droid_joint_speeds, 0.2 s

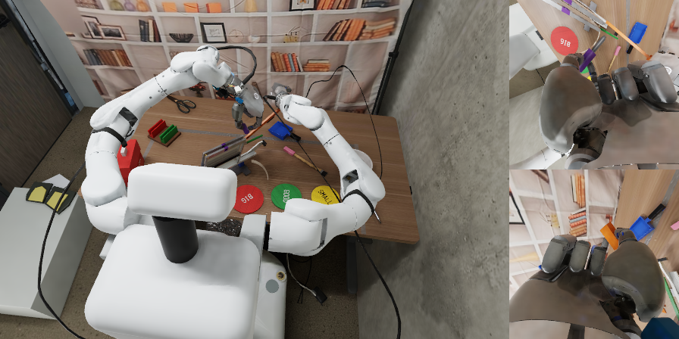R joints -8 -49 -41 -107 -74 28 40, 695 -173 294, 64 -52 -56, -72 -66 -21, 18, tips -61 -152 229, -58 -179 229, -31 -148 132, -10 -150 128, 9 -157 121. L joints -24 32 62 -98 3 -26 -70, 467 -33 357, 10 32 -94, 43 -87 -25, 12, tips -54 160 214, -57 185 217, -28 156 122, -8 158 118, 12 163 109. Camera -287 -155 1106, 61 7 -79, 11 -99 0

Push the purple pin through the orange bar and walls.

[0.00, 0.00, 0.00, 0.00, 0.00, 0.00, 0.00, 1.00, 0.000, 0.000, 0.000, 0.000, 0.000, 0.000, 0.000, 0.000, 0.000, 0.000, 0.000, 0.000, 0.000, 0.000, 0.000, -0.20, 0.08, 0.26, -0.49, -0.01, 0.62, 0.14, 1.00, 0.000, 0.000, 0.000, 0.000, 0.000, 0.000, 0.000, 0.000, 0.000, 0.000, 0.000, 0.000, 0.000, 0.000, 0.000]
